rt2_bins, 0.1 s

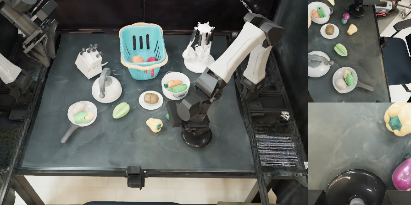R -187 -227 45, -4 23 -97, 98 20 1, 23. L -78 271 310, -26 -64 -73, -96 10 25, 52. Camera -828 -54 1036, 62 -1 -79, -2 -100 0

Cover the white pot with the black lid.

0 133 129 141 128 128 128 209 128 128 128 128 128 128 75
